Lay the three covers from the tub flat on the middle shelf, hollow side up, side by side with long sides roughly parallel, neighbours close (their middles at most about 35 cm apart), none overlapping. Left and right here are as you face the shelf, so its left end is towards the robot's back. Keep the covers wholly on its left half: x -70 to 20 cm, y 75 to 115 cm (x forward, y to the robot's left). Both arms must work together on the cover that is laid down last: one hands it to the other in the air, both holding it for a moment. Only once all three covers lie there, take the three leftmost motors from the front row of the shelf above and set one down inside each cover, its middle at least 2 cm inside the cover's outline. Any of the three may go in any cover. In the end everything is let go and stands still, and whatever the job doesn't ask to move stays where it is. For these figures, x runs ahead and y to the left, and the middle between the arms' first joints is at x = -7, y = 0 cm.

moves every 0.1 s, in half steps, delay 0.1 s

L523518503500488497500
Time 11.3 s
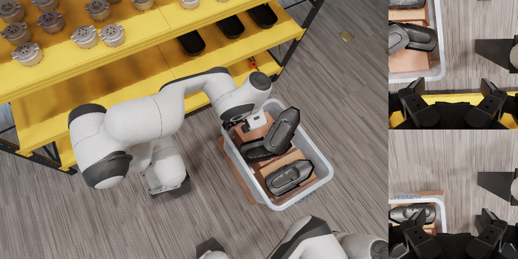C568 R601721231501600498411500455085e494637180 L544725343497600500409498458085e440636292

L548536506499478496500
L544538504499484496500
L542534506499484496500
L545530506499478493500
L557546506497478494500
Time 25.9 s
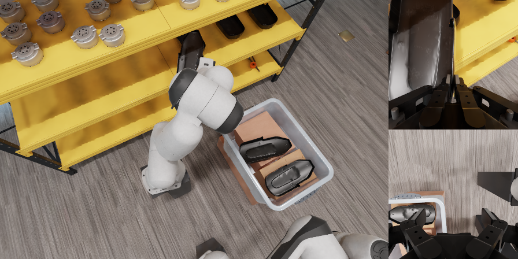C568 R601721231501600498411500455085e494637180 L506761435494576564599513494005e507640325

L448502510500492503495
L424502517500488503495
L449498514501492501495
L458500508501492501495
L446504506501490501495
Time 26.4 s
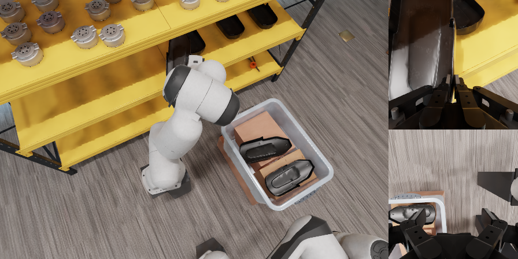C568 R601721231501600498411500455085e494637180 L492762438488576563599514502005e505640330

L424506508500488503495
L448502510500492503495
L458504506501494501495
L449506503500490503495
L422508501500486503495
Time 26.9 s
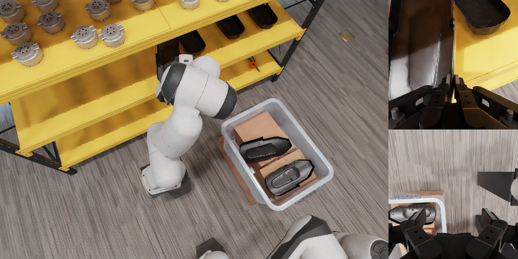C568 R601721231501600498411500455085e494637180 L478763439481576562598515512005e503640333

L449502503500492503495
L456504501499494501495
L448506498499492501495
L426508497499488501495
L449506500501492501495
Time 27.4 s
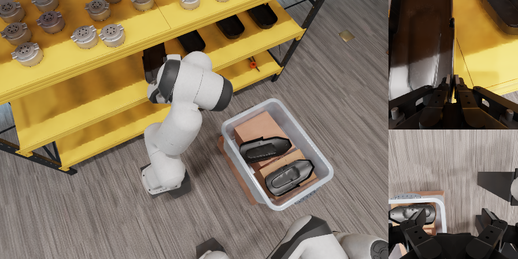C568 R601721231501600498411500455085e494637180 L461764438473577558596517522005e500641338

L456506498501494501495
L446510494499492501495
L425510490497488503495
L451506496499492501495
L459508496499494501495
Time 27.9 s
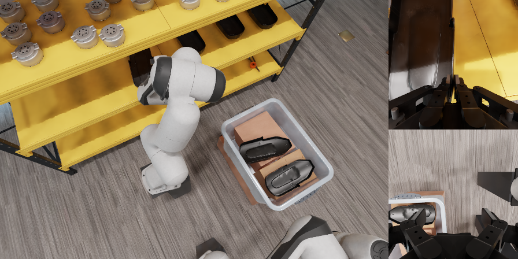C568 R601721231501600498411500455085e494637180 L445766436467577554593519530005e495641343

L448510490499494501495
L424512486499490501495
L449506494
L460508494500496500495
L452510489500494500495
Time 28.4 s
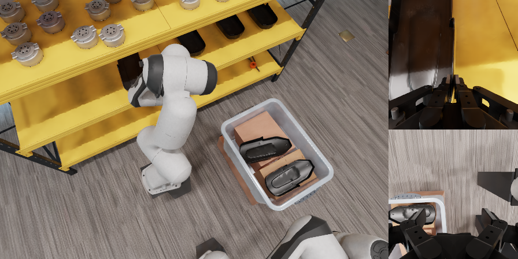C568 R601721231501600498411500455085e494637180 L431768433463578551591520536005e489642348

L428512481499490501495
L448506490
L459508493499498499495
L451512490500496497495
L428512481499492499495
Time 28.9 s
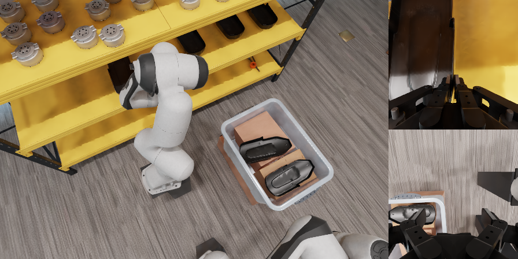C568 R601721231501600498411500455085e494637180 L417770429460579547589520542005e482643352

L449506489
L462510493501498499495
L449514491
L425514484500496497495
L449508491
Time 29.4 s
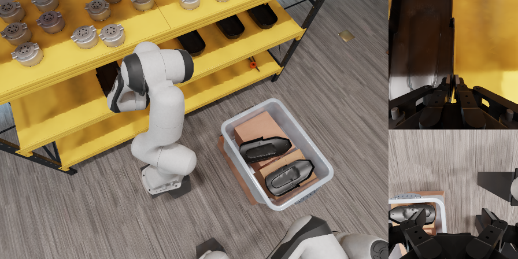C568 R601721231501600498411500455085e494637180 L401773424458579545587520546005e471644355

L462510498
L452516497503500497495
L425518487504498496495
L446510494
L460512503503502494495
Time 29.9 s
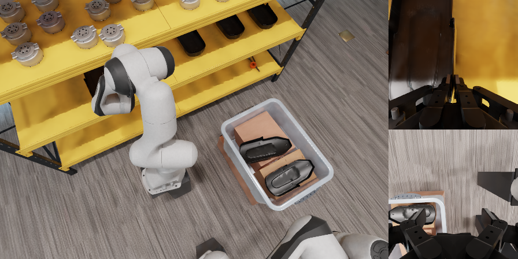C568 R601721231501600498411500455085e494637180 L385776421459580544586517548005e457647357

L460516508503502494495
L446516500
L453510498503500497495
L479508507504502496495
L490508507
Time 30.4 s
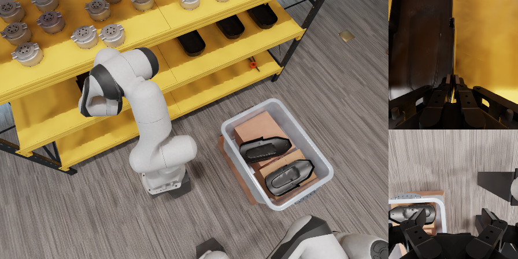C568 R601721231501600498411500455085e494637180 L374778421462580546587514548005e445650356

L487510501
L493512504e476508496
L492516506503502497495e470510496
L486514500
L489514500
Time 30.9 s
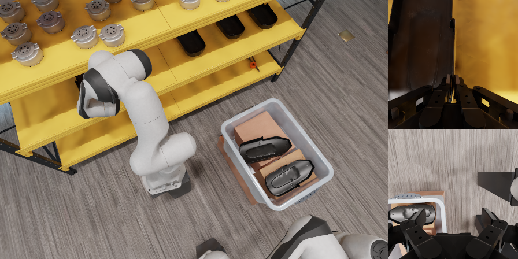C568 R601721231501600498411500455085e494637180 L371781421463580547587512547005e440652355

L493514504
L493514504
L496510501
L500506500e486504494
L503504500503500497527e489500491
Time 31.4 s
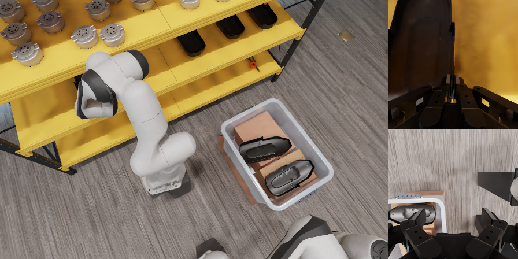C568 R601721231501600498411500455085e494637180 L369783421463580547587512547005e437654356

L503502500501500499527
L503502500501500499526
L504502501501500499517
L501502499500500500508
hold
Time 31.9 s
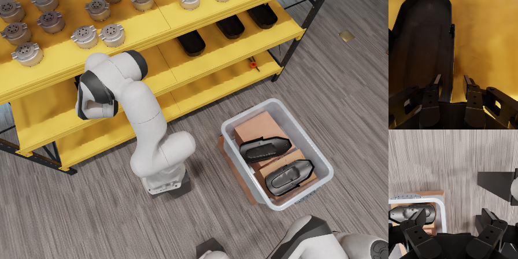C568 R601721231501600498411500455085e494637180 L369783421464580548587511547033e437654355

hold
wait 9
L520472486500506500500
L537444472499512501500
L557438466496514501500
L561456473494514500500
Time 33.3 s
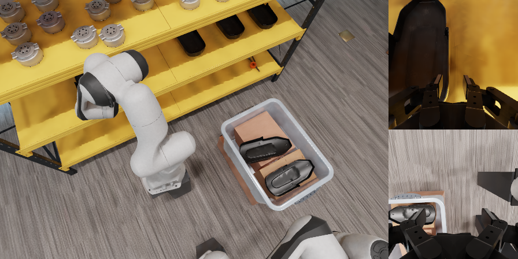C568 R601721231501600498411500455085e494637180 L374776418466580550590512542032e439649350

L568474489494516500500
L541484493494510500500
L540486492494508500500
L557492497493514501500
L578492499492518500500
